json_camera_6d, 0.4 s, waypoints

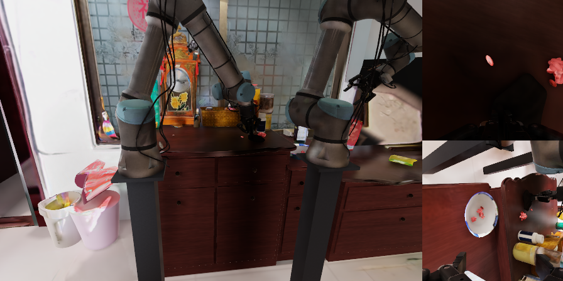R 724 -223 1125, -74 62 26, -66 -73 -17, 88. L 205 -22 1099, 21 90 37, 91 -32 25, 9. Camera 445, 1 -95 -30
{"right": {"position": [0.724, -0.223, 1.125], "rotation": [-0.083, 0.294, -0.952, -0.662, -0.730, -0.167], "gripper": 0.088}, "left": {"position": [0.205, -0.022, 1.099], "rotation": [-0.349, -0.289, 0.891, 0.913, -0.318, 0.255], "gripper": 0.009}}

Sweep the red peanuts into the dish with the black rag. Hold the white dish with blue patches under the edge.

{"right": {"position": [0.724, -0.223, 1.125], "rotation": [-0.083, 0.294, -0.952, -0.662, -0.730, -0.167], "gripper": 0.088}, "left": {"position": [0.167, -0.023, 1.100], "rotation": [-0.329, -0.286, 0.900, 0.922, -0.304, 0.240], "gripper": 0.000}}
